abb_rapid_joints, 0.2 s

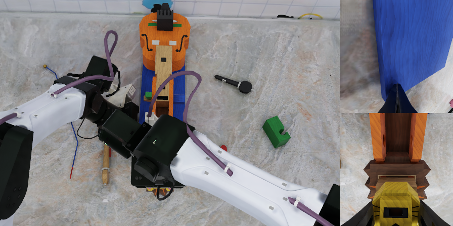R joints 57 112 100 -71 8 56, 238 14 126, 19 0 -98, 1 -100 0, 42. L joints -21 121 81 -36 35 -24, 374 65 23, -1 -60 -80, 0 -80 60, 0. Camera 1 8 841, 47 -2 -88, 1 -100 2
T_ROB_R: MoveAbsJ [57.2,112.2,99.7,-71.3,8.0,55.8], vmax, fine, tool0;
T_ROB_R: g_MoveTo 42.5;
T_ROB_L: MoveAbsJ [-20.8,121.2,81.2,-36.2,35.0,-23.8], vmax, fine, tool0;
T_ROB_L: g_MoveTo 0.0;

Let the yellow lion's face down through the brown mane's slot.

T_ROB_R: MoveAbsJ [56.8,112.3,99.0,-70.4,8.3,55.7], vmax, fine, tool0;
T_ROB_R: g_MoveTo 0.0;
T_ROB_L: MoveAbsJ [-20.8,122.8,79.6,-37.8,31.8,-23.8], vmax, fine, tool0;
